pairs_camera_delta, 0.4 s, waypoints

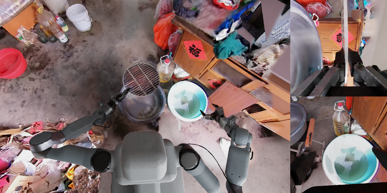R 431 73 1066, -35 -51 79, 90 -41 14, 101. L -117 -55 1112, 70 -68 22, -1 -32 -95, 7. Camera 1569, -1 -31 -95

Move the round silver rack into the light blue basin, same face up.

R: position x=-40 y=-9 z=+3 rotation rx=+9.0 ry=+4.7 rz=-6.6 grip=-10 | L: position x=+0 y=-1 z=-1 rotation rx=+0.1 ry=+0.0 rz=+0.1 grip=-7
